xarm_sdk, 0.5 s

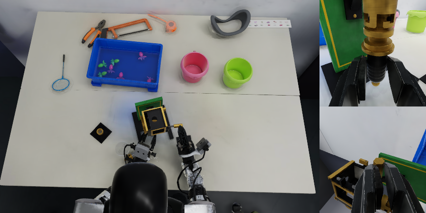R 292 -111 140, 83 27 50, 50 4 -86, 13. L 288 -4 72, 94 -34 -1, -34 -94 -1, 25. Camera 24 -32 1079, 35 0 -94, 2 -100 1
right.set_servo_cartesian([292.0, -110.8, 140.4, -60.1, -5.6, -75.3])
right.set_gripper_position(136)
left.set_servo_cartesian([288.3, -4.4, 72.3, -137.1, -89.1, -62.9])
left.set_gripper_position(253)

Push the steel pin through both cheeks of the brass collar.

right.set_servo_cartesian([290.8, -102.3, 144.8, -59.1, -5.3, -73.8])
right.set_gripper_position(0)
left.set_servo_cartesian([288.3, -4.5, 72.6, -134.9, -89.2, -65.1])
left.set_gripper_position(0)
